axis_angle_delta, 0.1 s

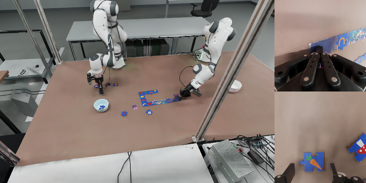R 411 -683 26, -2 -1 -100, -99 -17 2, 69. L 587 7 16, 1 -57 -82, 1 -82 57, 0. Camera 1492 -486 987, -73 9 -68, 12 99 0

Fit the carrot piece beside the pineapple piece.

right position: 0.3 -0.4 -0.3; rotation: 0.19 -0.97 0.14 1.4; gripper: 6.8
left position: 0.1 0.0 -0.5; rotation: 0.54 0.84 0.10 0.2; gripper: 0.0
